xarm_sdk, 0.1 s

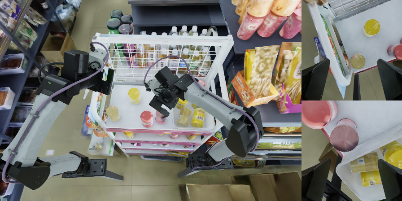R 248 -109 154, 21 28 -94, 83 -56 2, 87. L 309 170 302, 67 -30 -68, -44 -90 -5, 86. Camera -101 -22 896, 46 -1 -89, -5 -100 -1
right.set_servo_cartesian([248.2, -109.1, 153.7, 178.9, -20.1, 56.5])
right.set_gripper_position(850)
left.set_servo_cartesian([308.9, 170.2, 302.4, -176.0, -47.3, -29.2])
left.set_gripper_position(840)

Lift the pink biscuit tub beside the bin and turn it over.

right.set_servo_cartesian([245.2, -94.1, 136.6, 180.0, -19.7, 61.1])
left.set_servo_cartesian([289.3, 182.8, 304.0, -178.7, -40.6, -30.4])
left.set_gripper_position(846)
